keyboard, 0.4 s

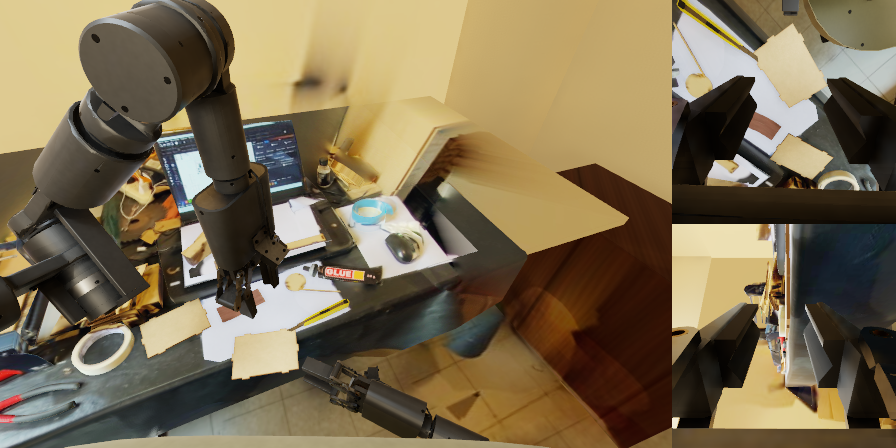R -39 590 263, -91 0 42, 0 100 0, 30. L -111 398 294, 0 100 1, -42 1 -91, 46. Base. Camera 598, 1 66 75, 100 -1 0

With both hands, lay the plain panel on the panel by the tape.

R> a10 f2 w3 e1 L> a17 w3
